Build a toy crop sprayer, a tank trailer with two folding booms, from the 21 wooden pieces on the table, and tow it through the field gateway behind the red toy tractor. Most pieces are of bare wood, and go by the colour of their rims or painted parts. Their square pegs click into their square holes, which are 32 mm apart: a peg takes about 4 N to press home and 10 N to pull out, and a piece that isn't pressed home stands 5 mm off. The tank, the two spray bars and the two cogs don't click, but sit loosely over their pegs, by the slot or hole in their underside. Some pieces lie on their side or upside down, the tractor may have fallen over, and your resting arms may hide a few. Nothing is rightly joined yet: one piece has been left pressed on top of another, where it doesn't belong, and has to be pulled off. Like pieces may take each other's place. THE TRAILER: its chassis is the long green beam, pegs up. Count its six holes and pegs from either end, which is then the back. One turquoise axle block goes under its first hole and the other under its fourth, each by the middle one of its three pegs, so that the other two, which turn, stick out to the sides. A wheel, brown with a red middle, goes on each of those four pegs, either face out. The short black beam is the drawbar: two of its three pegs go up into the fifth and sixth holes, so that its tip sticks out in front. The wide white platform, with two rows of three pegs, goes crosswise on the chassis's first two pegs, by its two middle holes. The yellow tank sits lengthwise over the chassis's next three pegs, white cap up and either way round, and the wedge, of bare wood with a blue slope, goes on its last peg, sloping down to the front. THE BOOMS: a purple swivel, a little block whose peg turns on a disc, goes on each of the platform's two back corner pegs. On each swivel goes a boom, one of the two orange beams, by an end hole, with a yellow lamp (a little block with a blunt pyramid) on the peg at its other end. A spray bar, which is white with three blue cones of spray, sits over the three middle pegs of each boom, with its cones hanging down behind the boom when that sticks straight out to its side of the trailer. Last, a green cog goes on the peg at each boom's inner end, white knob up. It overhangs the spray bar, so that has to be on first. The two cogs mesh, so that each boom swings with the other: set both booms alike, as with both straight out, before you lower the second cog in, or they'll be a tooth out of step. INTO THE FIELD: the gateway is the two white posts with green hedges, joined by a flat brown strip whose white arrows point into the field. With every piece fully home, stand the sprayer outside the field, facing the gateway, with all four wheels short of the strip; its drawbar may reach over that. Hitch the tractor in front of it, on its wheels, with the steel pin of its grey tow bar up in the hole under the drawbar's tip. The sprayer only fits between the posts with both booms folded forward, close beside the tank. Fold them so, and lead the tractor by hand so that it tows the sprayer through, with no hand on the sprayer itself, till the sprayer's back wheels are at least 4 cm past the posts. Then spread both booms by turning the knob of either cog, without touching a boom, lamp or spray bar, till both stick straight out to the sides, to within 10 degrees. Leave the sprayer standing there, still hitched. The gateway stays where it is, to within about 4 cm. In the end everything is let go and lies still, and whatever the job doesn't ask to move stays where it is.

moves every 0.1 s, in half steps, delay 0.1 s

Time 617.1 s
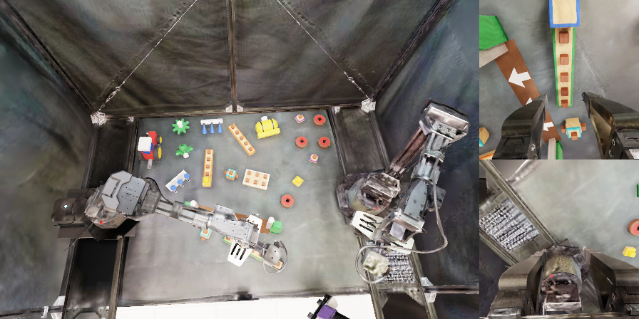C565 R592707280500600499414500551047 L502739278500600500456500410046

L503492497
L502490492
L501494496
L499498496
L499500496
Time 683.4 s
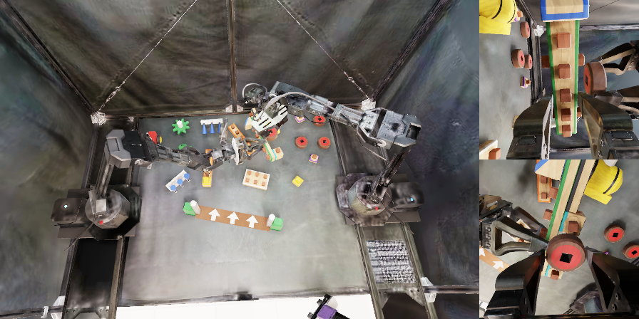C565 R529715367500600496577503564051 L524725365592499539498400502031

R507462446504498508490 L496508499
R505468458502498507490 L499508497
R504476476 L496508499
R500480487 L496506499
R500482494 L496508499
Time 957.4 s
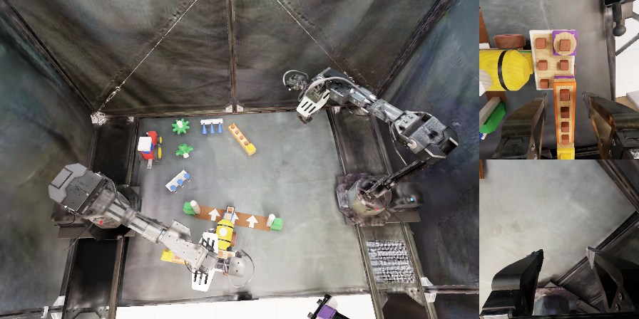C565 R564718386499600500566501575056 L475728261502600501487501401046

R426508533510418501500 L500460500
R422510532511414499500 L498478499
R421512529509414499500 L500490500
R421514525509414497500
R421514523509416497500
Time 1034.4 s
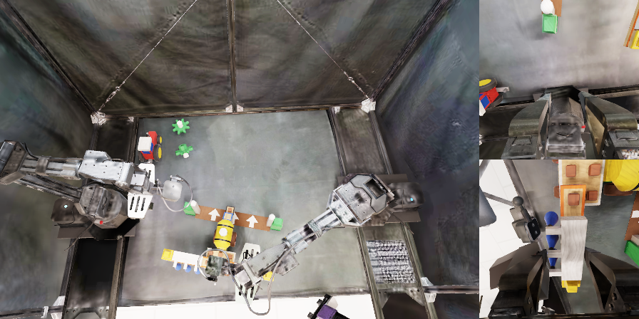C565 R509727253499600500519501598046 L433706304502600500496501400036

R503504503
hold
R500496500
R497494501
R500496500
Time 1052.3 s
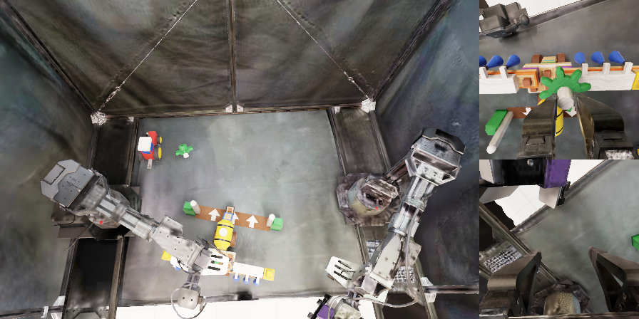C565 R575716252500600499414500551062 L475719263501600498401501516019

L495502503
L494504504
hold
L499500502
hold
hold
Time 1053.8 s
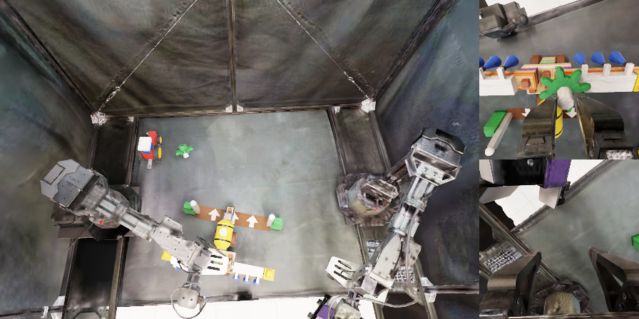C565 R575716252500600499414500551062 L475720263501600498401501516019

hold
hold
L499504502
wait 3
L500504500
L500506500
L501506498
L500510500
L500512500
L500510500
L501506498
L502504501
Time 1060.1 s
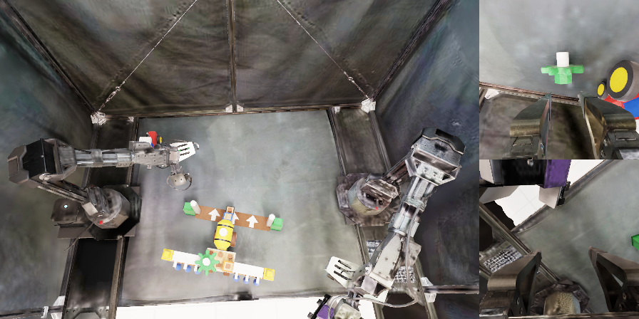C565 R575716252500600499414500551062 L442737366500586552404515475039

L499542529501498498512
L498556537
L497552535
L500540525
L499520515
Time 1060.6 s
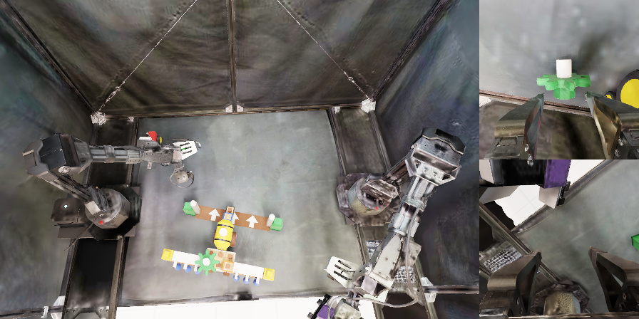C565 R575716252500600499414500551062 L442746372500586552405516474055

L500508506
hold
hold
hold
L498500499500500500460
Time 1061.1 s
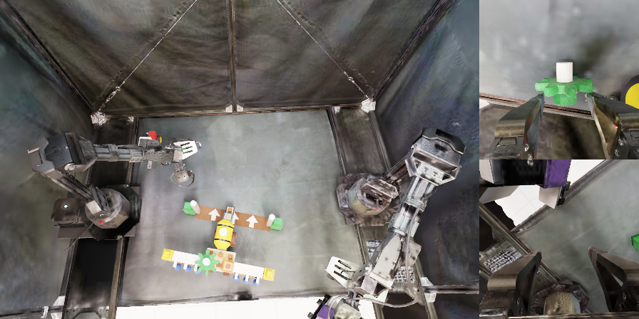C565 R575716252500600499414500551062 L442748373500585552405515474055

L500500500500500500460
L502498501500500500460
L500498500500500500471
L502498501500500500471
L502500501500500500471
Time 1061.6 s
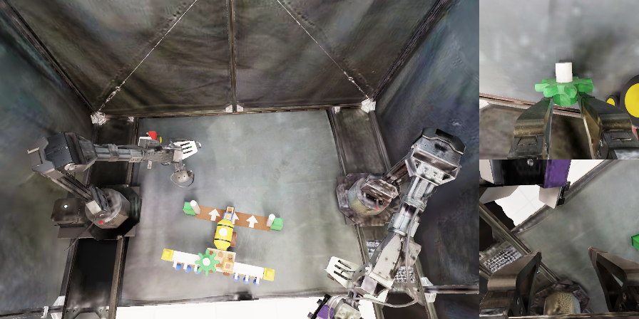C565 R575716252500600499414500551062 L442748373500586552405515474029

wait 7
R480496502501496504484 L502482501
R463492503501490509484 L502468501
R423480504504476520490 L507436498501500496490
R392468509505466529500 L514408496501500492490
R367458516511460537500 L546410462493494475490
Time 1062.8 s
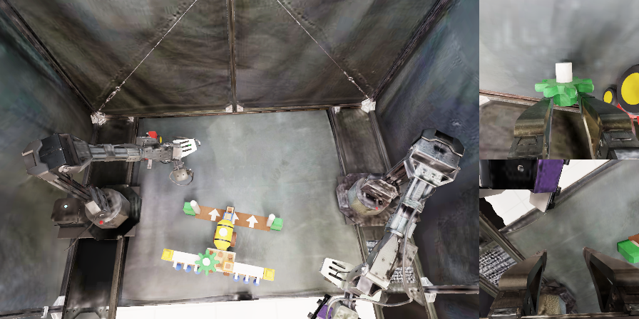C565 R568715253493600501409493541046 L442742373499586551405514474029

R355450525514456540500 L577420430484488459490
R353442532521456540500 L604440401477490448490
R353436539527456540500 L607454385471488446490
R359430547532460538500 L602456380469486448490
R364426550536462537500 L600454375466486449490
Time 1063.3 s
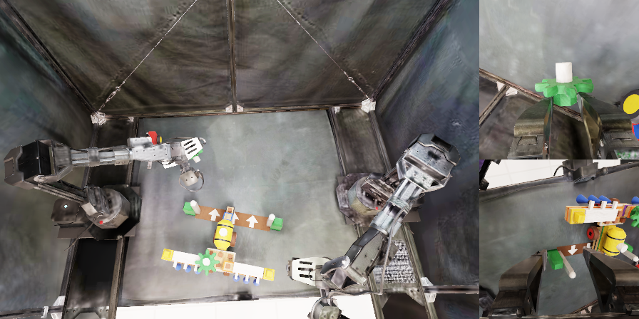C565 R537705259464593508407464503046 L457730357520590539415536461029

R367422560539464534500 L593448370462488450490
R372418566544464533500 L585444368458488453490
R385418568545470529500 L575436365456488454490
R399418566544476527500 L568434360455488458490
R426434552534484519500 L559430357451490463490
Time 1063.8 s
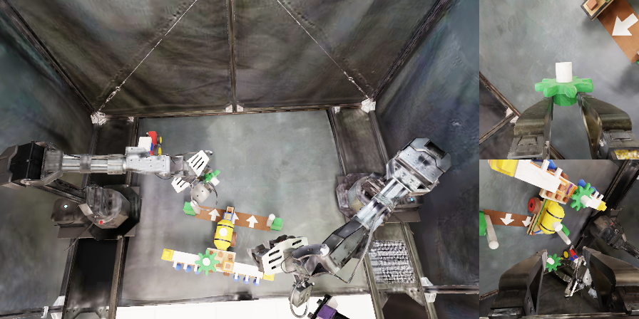C565 R509690272440577521422450461046 L474722330546587516435545439029

R447450540525490514500 L553424355448490464490
R472466520512494508500 L542420356447490468490
R487476508504498506500 L534414356445492469490
R492486504 L523414364447494475490
R495488503 L515414370448496479490
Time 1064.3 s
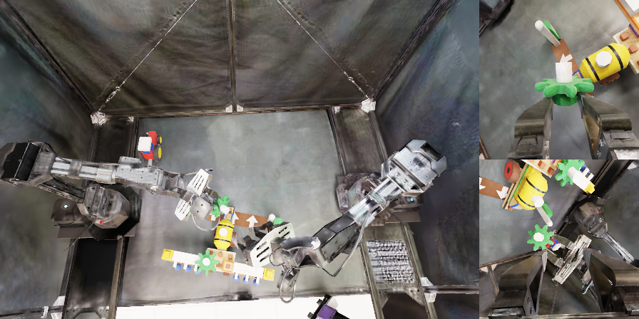C565 R501684278434570527429452449046 L483709300563577489449530419029

R497488503 L509428400459496483490
R497488503 L506440424468498488490
R499490504 L503458457482500490490
R499492502 L503470478490500492490
R499496504 L504476487496500492490
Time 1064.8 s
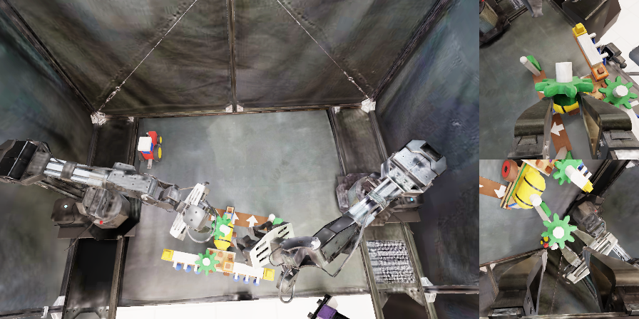C565 R501683278433569527429451449046 L484700285568569474453514413029

R499496504 L504478489496500492490
L504478489498502493490
L502478488496502492490
L503484490
L501492496
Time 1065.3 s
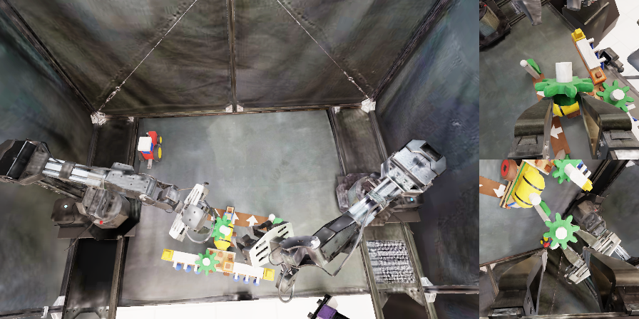C565 R500682278433569527429451449046 L484698284569567473454513412029

L503494499
hold
hold
hold
hold
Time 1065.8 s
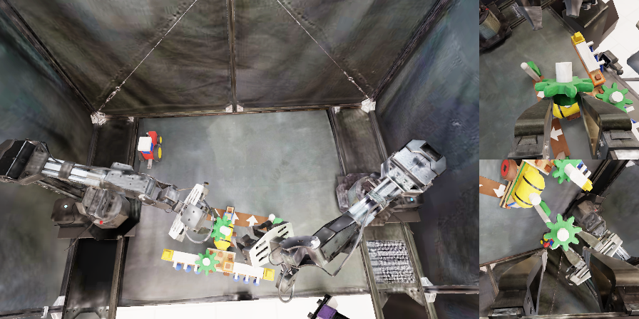C565 R500682278433569527429451449046 L484697283570566472453513412029

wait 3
R494506504
R488514505
R474528510
R462544515502498501500
R457554517
R458560518
R468550515
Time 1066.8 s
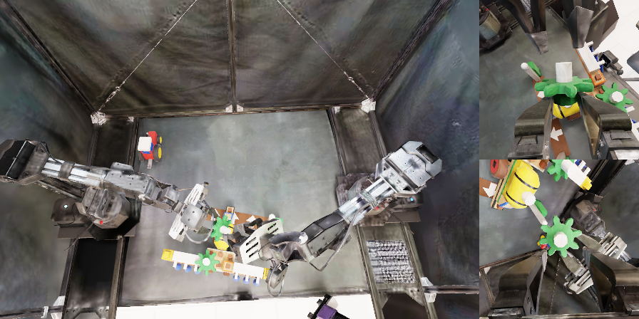C565 R494687281431568526431449449046 L484697283570566472453513413029

R476542509
R487530506
R495524503
R500518500
R502518501
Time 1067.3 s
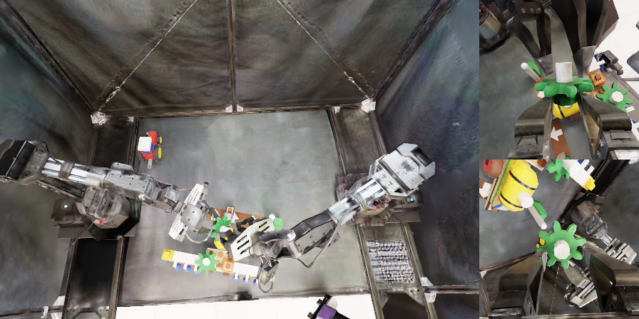C565 R489691282431567526431449448046 L484697283570566472453513413029

R502518501
R502518501
R502512501
R500508500
R500506500
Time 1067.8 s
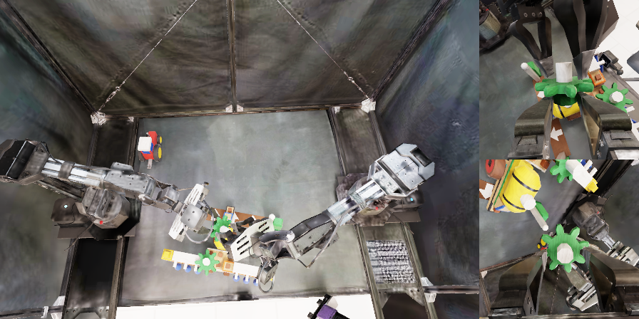C565 R490693282432568527430450448046 L484697283570566472453513413029

hold
hold
hold
hold
R500500500500500500460
R500500500500500500460
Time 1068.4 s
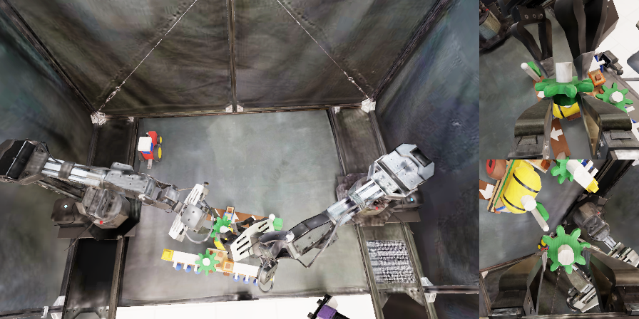C565 R490693282432568527430451448039 L484697283570566472453513413029

R500500500500500500468
R500498500500500500481
R503500499500500500481
R500500500500500500481
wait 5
L499502502499500502518
L499500502500500500518
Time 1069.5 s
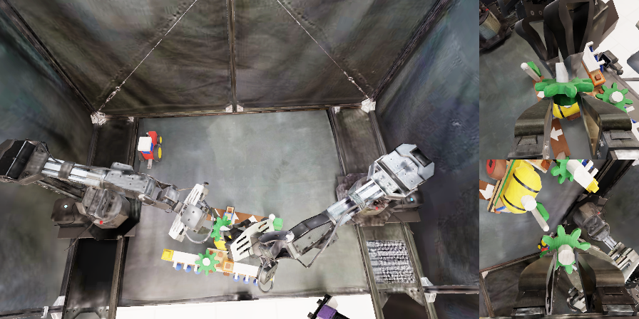C565 R490693282432568527430451448019 L484697283570566472453513413030

L499500502500500500515
hold
hold
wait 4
L492492506
L482484509
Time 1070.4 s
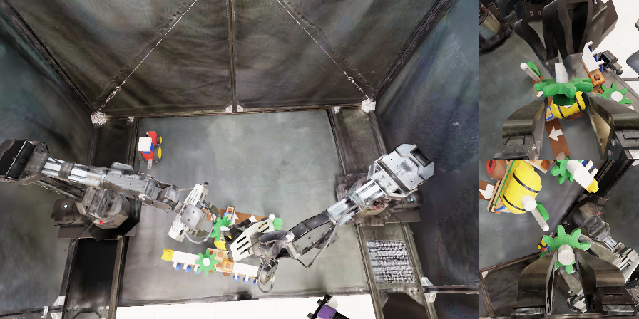C565 R490693282432568527430451448020 L484697283570566472453513413045

L463464517
L452452524
L454494544500486525500
L464540560500472551500
L472574573502462566500
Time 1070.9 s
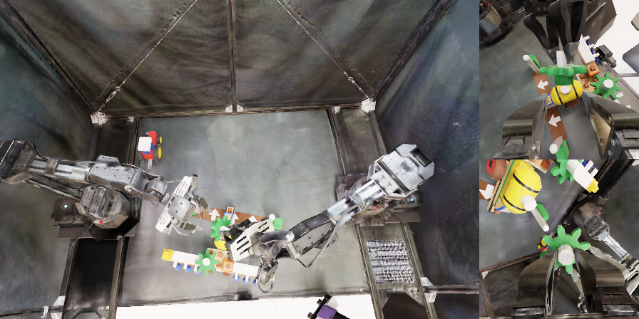C565 R490693282432568527430451448020 L476693288566571474455509411045

L475588576504458571500
R500506500492508499490 L470586579506454571500
R503512499484514497490 L466580579509452570500
R504520493468528496490 L461566576511454564500
R503526490454538493490 L463552570513456557500
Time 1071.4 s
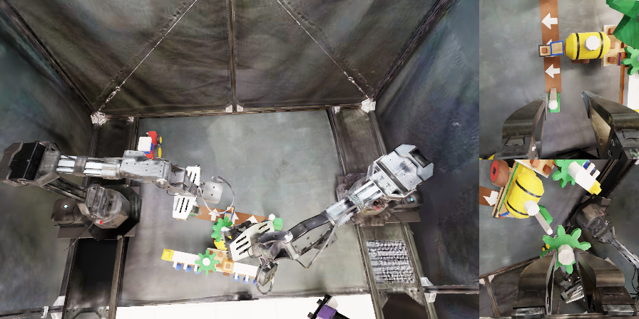C565 R490696282435571526426449455020 L470709303527596492487495401045

R505530485442550490490 L468534553511466544500
R506534481437556488490 L475524538508476532500
R508532475437558486490 L486512523505488516500
R510530468438558484490 L494504513504494508500
R512524464439560482490 L496502507
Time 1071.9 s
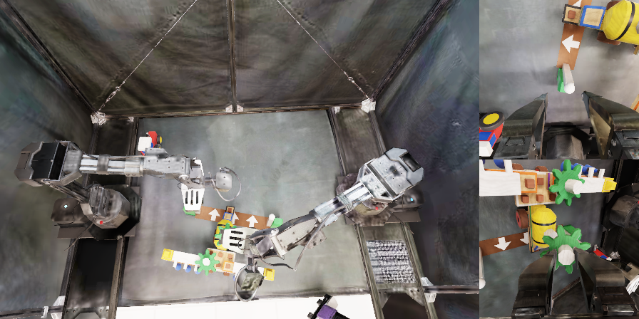C565 R493705279452586516414450511020 L466716311503600500507500400045

R511522459439562480490 L497502503
R510518455442562477490 L498502506
R510514455443562475490 L496502505
R511508453447558476490 L497502503
R508506454451554476490 L499502504
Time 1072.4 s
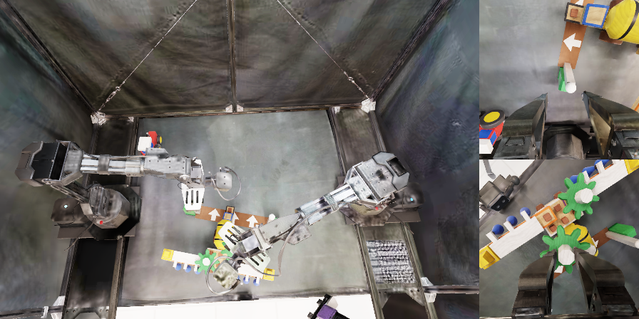C565 R497713270472596496428482567020 L465716312502600501508501400045

R508514469469534486490
R506524483483514494490
R502516492494504500490
R501502496
R500494500
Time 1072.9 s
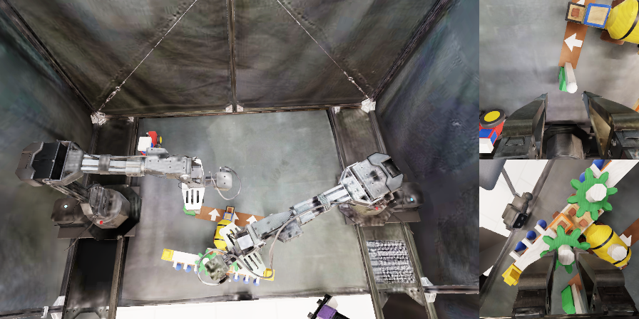C565 R499718265479597485441500581020 L465716312501600501508501400045

R501492496
R501490498
R501490498
R499490497
R501490498
R501490498
R499490497
R499496502
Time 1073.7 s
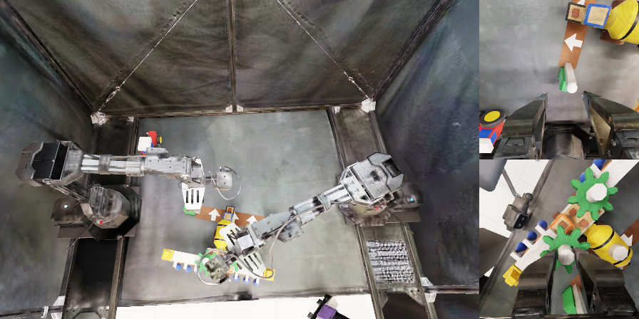C565 R499718265479597485442500581020 L466716312501600501508501400045

R499496502
hold
hold
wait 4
R492500491
R485500482
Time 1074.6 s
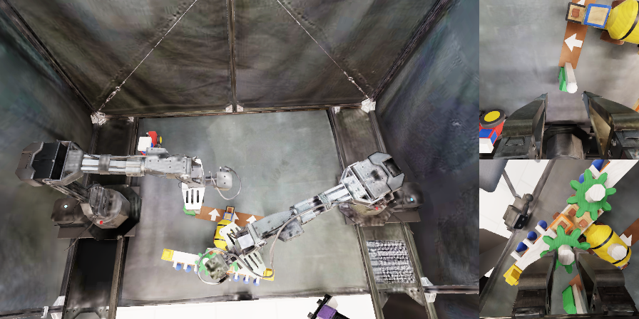C565 R499717265478596484442500582020 L466716312501600501508501400045

R471502474
R459508466501498496490
R466510468
R480514472
R492518479
